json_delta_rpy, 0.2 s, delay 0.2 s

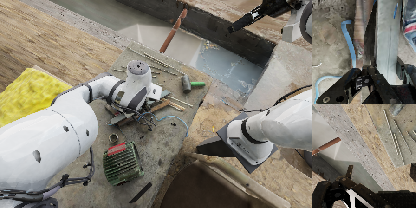R 346 -486 376, 44 -1 -90, 0 100 -1, 88. L 407 -89 21, 0 6 -100, 100 -5 0, 33. Camera 153 -4 756, 28 -19 -94, -56 -83 0

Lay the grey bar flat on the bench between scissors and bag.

{"left": {"position": {"x": -2.7, "y": -0.1, "z": 14.3}, "grip": 0.00}}
